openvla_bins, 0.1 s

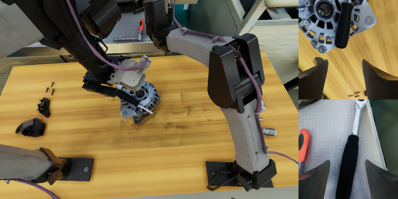R 46 -343 617, 9 -73 68, 99 4 -9, 60. L -114 -40 402, 32 47 82, -36 86 -35, 58. Camera 541, -3 -41 -91

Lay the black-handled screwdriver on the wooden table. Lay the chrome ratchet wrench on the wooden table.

128 128 128 128 128 128 174 130 129 129 129 128 131 166
